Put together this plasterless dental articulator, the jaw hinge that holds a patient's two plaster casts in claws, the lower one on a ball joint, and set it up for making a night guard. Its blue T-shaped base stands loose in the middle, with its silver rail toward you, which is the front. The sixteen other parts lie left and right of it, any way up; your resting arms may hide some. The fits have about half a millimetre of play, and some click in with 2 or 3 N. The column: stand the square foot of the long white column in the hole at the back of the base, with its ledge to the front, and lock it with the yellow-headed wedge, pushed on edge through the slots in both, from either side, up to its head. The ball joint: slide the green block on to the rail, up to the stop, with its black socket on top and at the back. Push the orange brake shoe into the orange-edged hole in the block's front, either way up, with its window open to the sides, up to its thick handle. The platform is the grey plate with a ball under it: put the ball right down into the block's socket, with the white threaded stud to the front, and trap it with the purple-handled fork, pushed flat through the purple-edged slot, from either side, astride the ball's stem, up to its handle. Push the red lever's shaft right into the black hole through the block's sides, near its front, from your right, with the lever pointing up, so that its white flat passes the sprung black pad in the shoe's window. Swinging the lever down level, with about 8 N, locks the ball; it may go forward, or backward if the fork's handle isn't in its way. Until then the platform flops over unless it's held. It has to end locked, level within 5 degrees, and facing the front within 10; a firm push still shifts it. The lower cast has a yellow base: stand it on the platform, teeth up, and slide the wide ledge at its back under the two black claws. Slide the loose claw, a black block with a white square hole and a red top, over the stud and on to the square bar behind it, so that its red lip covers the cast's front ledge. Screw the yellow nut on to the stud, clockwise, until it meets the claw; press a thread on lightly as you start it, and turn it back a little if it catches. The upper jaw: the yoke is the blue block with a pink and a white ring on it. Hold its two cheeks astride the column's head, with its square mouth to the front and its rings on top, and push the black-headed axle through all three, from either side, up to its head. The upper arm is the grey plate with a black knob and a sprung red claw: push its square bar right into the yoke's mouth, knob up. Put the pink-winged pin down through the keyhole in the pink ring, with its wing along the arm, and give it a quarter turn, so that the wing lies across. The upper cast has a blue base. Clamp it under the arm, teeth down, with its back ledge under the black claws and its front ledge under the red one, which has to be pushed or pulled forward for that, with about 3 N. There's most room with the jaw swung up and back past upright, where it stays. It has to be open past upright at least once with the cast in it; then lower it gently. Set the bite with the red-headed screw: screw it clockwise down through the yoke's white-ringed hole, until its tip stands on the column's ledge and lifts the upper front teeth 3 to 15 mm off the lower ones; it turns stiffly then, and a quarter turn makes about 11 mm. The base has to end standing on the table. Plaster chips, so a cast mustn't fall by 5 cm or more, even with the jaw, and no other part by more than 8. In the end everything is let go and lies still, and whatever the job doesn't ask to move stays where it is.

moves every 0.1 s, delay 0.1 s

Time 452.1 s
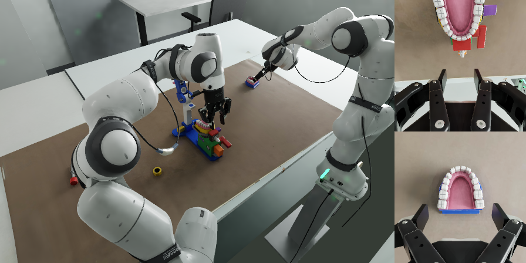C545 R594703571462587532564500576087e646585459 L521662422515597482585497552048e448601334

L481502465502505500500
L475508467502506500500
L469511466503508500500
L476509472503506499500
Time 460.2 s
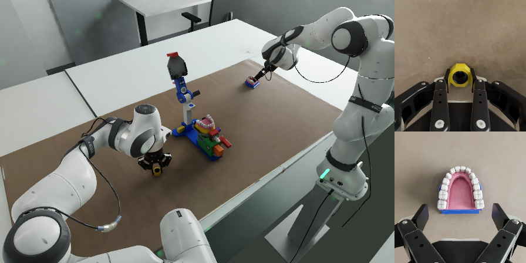C545 R594703571462587532564500577087e646586459 L458713404501600499598499520034e420628293

L500499500500500500466
L500499500500500500466
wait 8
L500495500
L500490500
L500478499
L501469498
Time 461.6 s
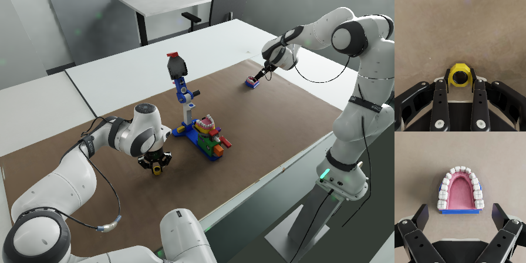C545 R594703571462587532564500577087e646586459 L458711405500600500598500520034e420628292

L509456496503499502490
L517448496507499505490
L529444495511498508490
L538444491513498510490
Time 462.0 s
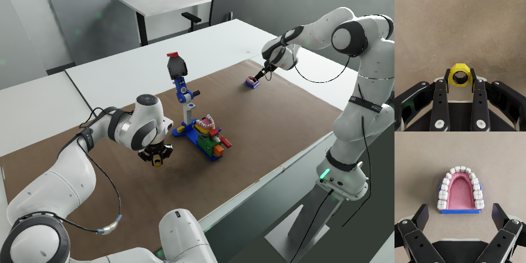C545 R594703571462587532564500577087e646586459 L460698406497600507598502521034e422625290

L546450490514498512490
L550455490515497513490
L548466493515497512490
L544473497514497511490
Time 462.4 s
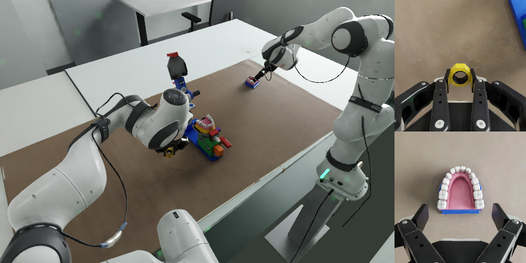C545 R594703571462587532564500577087e646586459 L475681404485596523597509524034e425620285

L539478501514498510490
L538481504514498510490
L541482506514498509490
L543483507514499509490
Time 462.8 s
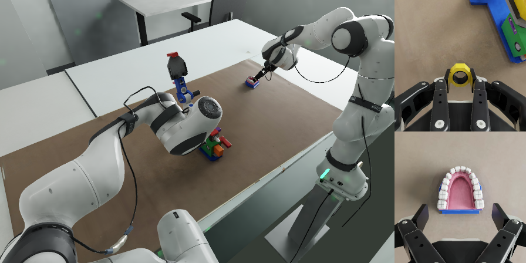C545 R594703571462587532564500577087e646586459 L488675402475590536595515528034e429613286

L545485509515499510490
L546486510516499510490
L547487510516498510490
L547489511516498511490
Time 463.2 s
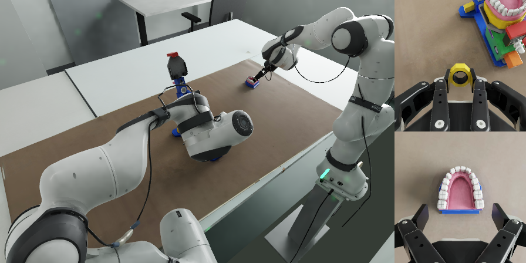C545 R594703571462587532564500577087e646586459 L502672402467581548593519531034e435605292

L548489513517498511490
L545490513516498511490
L546492515517498512490
L546491518519498512490
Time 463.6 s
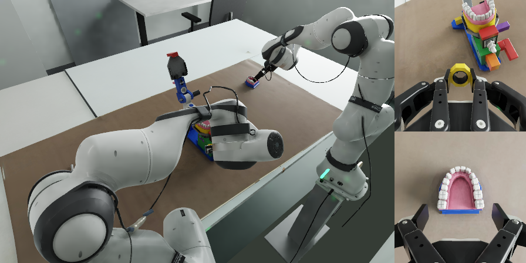C545 R594703571462587532564500577087e646586459 L514672402460571558591522535034e444595300

L538490519517497511490e562467535
L537493522519497512490e573468534
L537496524521497513490
L530502528523497513490
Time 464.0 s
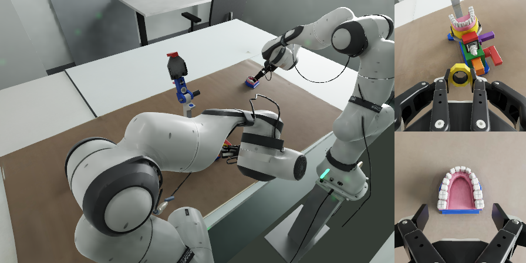C545 R594703571462587532564500577087e646586459 L527674404453555569588526540034e464584310

L523508531525497514490
L510512532523497514490
L502511531521497512490
L498507528518498510490
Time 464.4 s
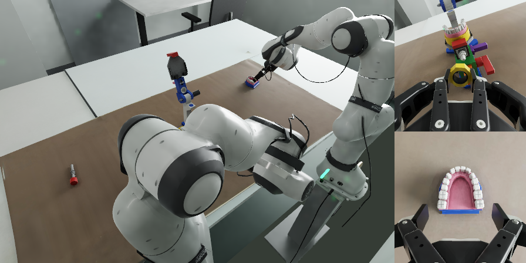C545 R594703571462587532564500576087e646586459 L531680408446534577584528546034e489578314

L499501524514499507490
L499496521511499505490
L500493519509499503490
L499491517508499502490
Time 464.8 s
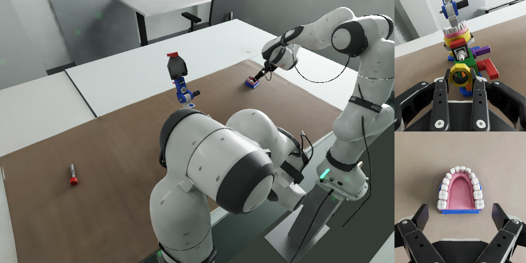C545 R594703571462587532564500576087e646586459 L529686413443520580581529550034e506578316

L499491516508500501490
L499492515507500501490
L501491513506500501490
L500491513511500504490
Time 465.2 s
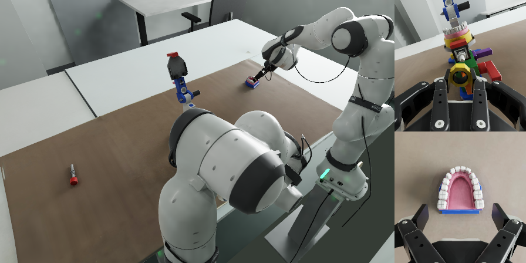C545 R594703571462587532564500576087e646586459 L527687414443517580581529551034e511579317

L500491513516500506490
L501491513514500506490
L505492512511501505490
L510490511508501503490
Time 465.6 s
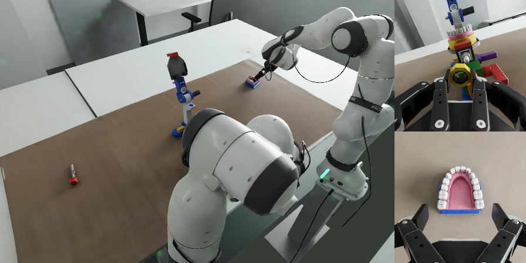C545 R594703571462587532564500576087e646586459 L525688415442508581579528554034e517581317

L512487510506501501490
L511485509505501500490
L510484508505500500490
L508487506504500500490
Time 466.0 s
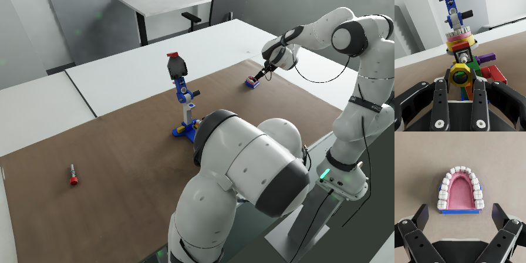C545 R594703571462587532564500576087e646586459 L526687417442504581579527555034e522582317

L505493504
L501497502
hold
L497501500
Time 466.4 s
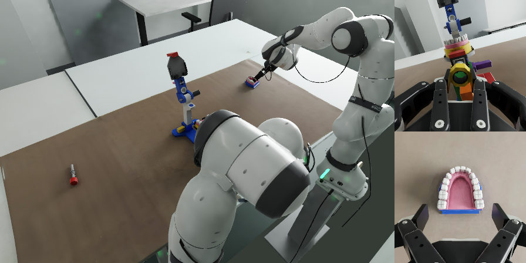C545 R594703571462587532564500576087e646586459 L528685418442502582579525555034e522582317

L498501500
hold
hold
hold
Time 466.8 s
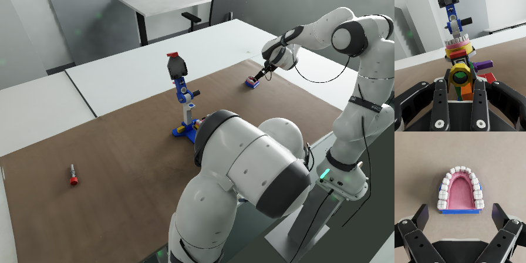C545 R594703571462587532564500576087e646586459 L527685418442502581579526556034e522582317

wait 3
L499501501
L498501503
L497501504
L496501505499500499490
L497501506
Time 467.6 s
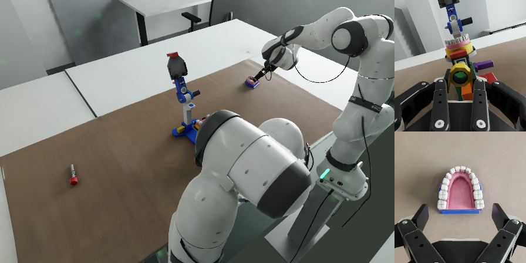C545 R594703571462587532564500577087e646586459 L527685418442501581579526556034e523583317

L497502507
L497502507
L497503507
L497503507
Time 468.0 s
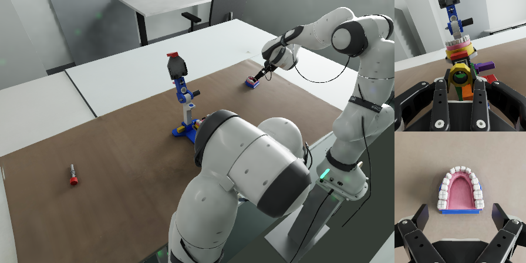C545 R594703571462587532564500577087e646586459 L526684419442501581579526556034e522583318

L497503508
L497503508
L496503508
L496503508
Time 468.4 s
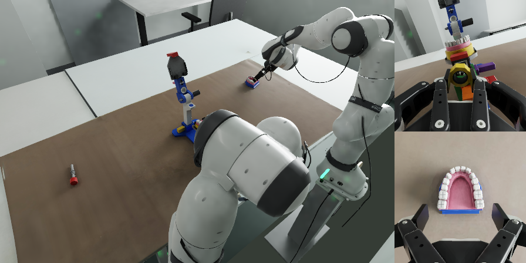C545 R594703571462587532564500577087e646586459 L525684420442501581579526556034e522583318

L496504508
L497504508
L497504508
L497503508
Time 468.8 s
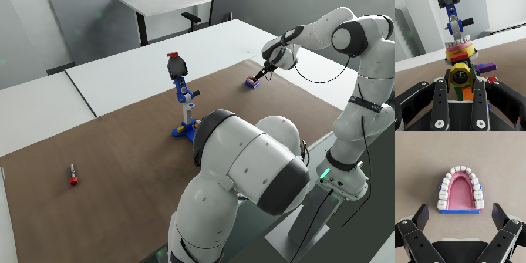C545 R594703571462587532564500577087e646586459 L524684421442501581579526556034e522583318

L497503508
L497503508
L497503508
L497503507
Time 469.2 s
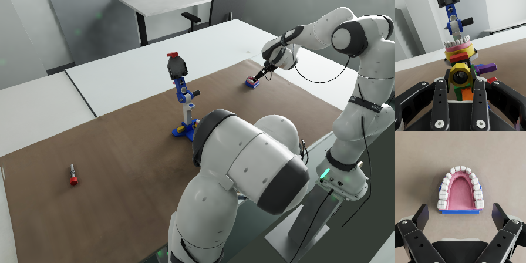C545 R594703571462587532564500577087e646586459 L524684422442501581579526556034e522583318

L497503507
L497503507
L497503507
L497503506
L496503506
L497501504
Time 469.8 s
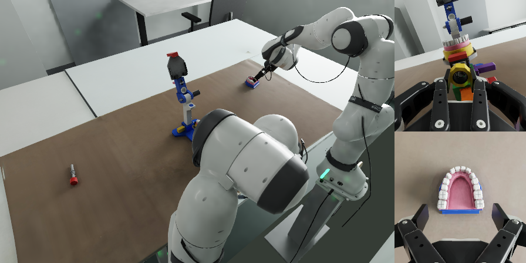C545 R594703571462587532564500577087e646586459 L524685423442502582579526555034e522583319

hold
hold
L501500498
L501500498
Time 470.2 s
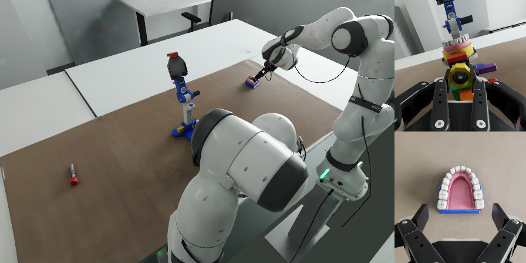C545 R594703571462587532564500577087e646586459 L523685424442503582579526555034e522583319

L501500498
L501500498
L501500498
L501500498
L501500498
hold
hold
hold
L499500499
L499500500
L498500501
L497500502
L497500502
L498500501
L498500501
L498500501
L498500501
L498500501
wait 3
L499500502495501506490
L498500502490501513490
L498500502479501529490
L498500502469501541490
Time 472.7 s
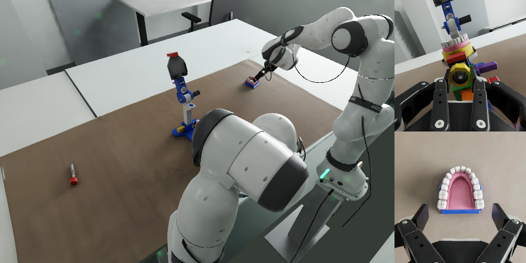C545 R594703571462587532564500577087e646586459 L523685424442502582577535553034e522583319

L498500502463501550490
L498500502461501553490
L498500502460501554490
L499500502459501555490
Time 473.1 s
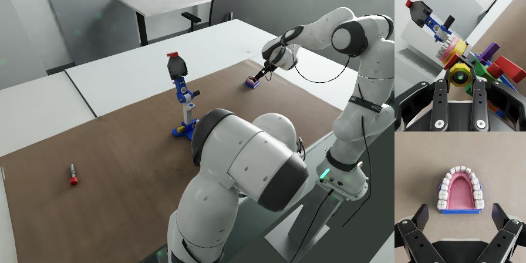C545 R594703571462587532564500577087e646586459 L522684424442502581546583531034e522583319

L499501502459501555490
L499501502459501555490
L499501502459501555490
L499501502459501555490
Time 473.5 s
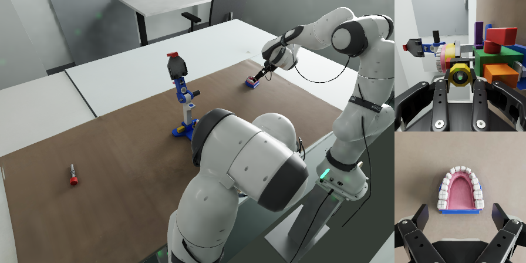C545 R594703571462587532564500577087e646586459 L522684425441501581490599491034e522583319

L499501502459501555490
L499501502459501555490
L499502502459501555490
L499501502459501555490
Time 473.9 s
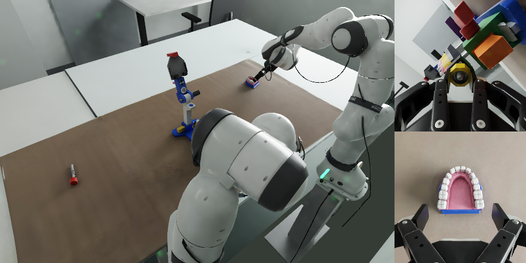C545 R594703571462587532564500577087e646586459 L523683425441500581439565455034e522583319

L499502501459500554490
L499502501459500554490
L499502501459500554490
L500501501459500555490
